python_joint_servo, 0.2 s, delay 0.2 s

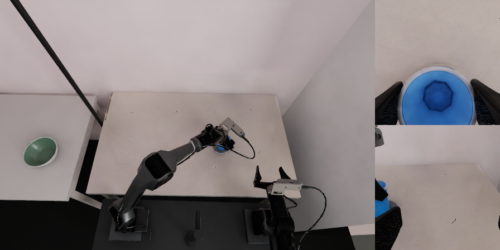R joints -2 0 2 -4 13 1, 181 -303 149, 98 -5 -19, -4 -100 2, 94. L joints -51 124 -101 -1 38 -1, 354 -139 80, 32 -38 -87, -76 -65 1, 71. Camera -92 43 1000, 49 0 -87, 1 -100 1
right.servo_j([-0.038, -0.003, 0.040, -0.065, 0.227, 0.015])
right.gripper.move(0.094)
left.servo_j([-0.884, 2.161, -1.766, -0.018, 0.668, -0.019])
left.gripper.move(0.071)

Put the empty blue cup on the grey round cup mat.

left.gripper.move(0.094)
